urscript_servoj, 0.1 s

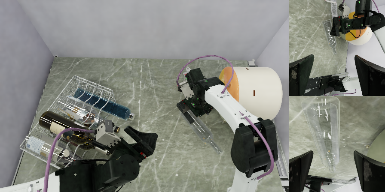R joints 19 116 92 -61 3 -16, 359 -200 78, 12 -2 -99, 57 -82 8, 86. L joints -76 60 58 -33 -47 -88, 179 29 281, 85 -34 -40, 14 -59 80, 86. Camera -14 12 900, 50 3 -87, 4 -100 -2
servoj([0.3347, 2.0162, 1.6108, -1.0664, 0.0559, -0.2836]) # right
rq_move(3) # right
servoj([-1.3323, 1.0510, 1.0071, -0.5771, -0.8252, -1.5328]) # left
rq_move(2) # left

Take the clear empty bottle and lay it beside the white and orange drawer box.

servoj([0.3386, 1.9476, 1.6204, -1.0721, 0.0154, -0.2740]) # right
rq_move(1) # right
rq_move(0) # left
